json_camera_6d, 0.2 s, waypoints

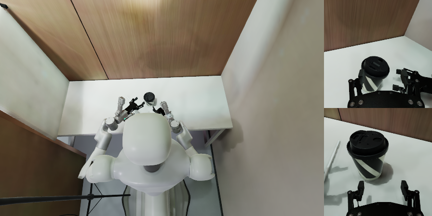R -30 -17 1326, -48 -59 65, 86 -46 22, 70. L -164 -50 1227, 66 -62 43, 74 44 -50, 70. Camera 1230, 0 -45 -89
{"right": {"position": [-0.030, -0.017, 1.326], "rotation": [-0.172, -0.664, -0.728, 0.858, -0.464, 0.221], "gripper": 0.070}, "left": {"position": [-0.164, -0.050, 1.227], "rotation": [-0.117, -0.650, -0.751, 0.745, 0.442, -0.499], "gripper": 0.070}}

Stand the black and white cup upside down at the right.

{"right": {"position": [-0.044, -0.012, 1.331], "rotation": [-0.185, -0.679, -0.711, 0.849, -0.474, 0.232], "gripper": 0.070}, "left": {"position": [-0.164, -0.042, 1.222], "rotation": [-0.134, -0.677, -0.724, 0.722, 0.434, -0.539], "gripper": 0.070}}
